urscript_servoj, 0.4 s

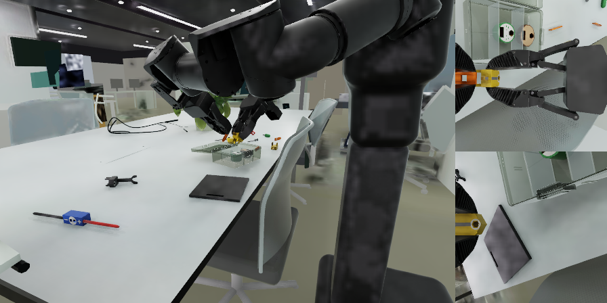R joints -83 -40 94 -118 82 -35 17, 369 72 122, 18 68 -71, -88 43 18, 24. L joints -61 49 -62 -93 24 17 -89, 398 121 145, -42 -59 -68, -89 43 18, 14. Camera 89 833 297, 38 -89 -28, -92 -39 -1
servoj([-1.4413, -0.6942, 1.6372, -2.0525, 1.4322, -0.6178, 0.3007]) # right
rq_move(191) # right
servoj([-1.0566, 0.8518, -1.0852, -1.6156, 0.4252, 0.2980, -1.5559]) # left
rq_move(218) # left

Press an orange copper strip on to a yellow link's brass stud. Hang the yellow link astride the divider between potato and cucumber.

servoj([-1.4176, -0.7049, 1.6133, -2.0531, 1.4590, -0.6339, 0.2755]) # right
rq_move(223) # right
servoj([-1.0969, 0.8640, -1.1405, -1.6109, 0.4592, 0.2839, -1.5319]) # left
rq_move(255) # left
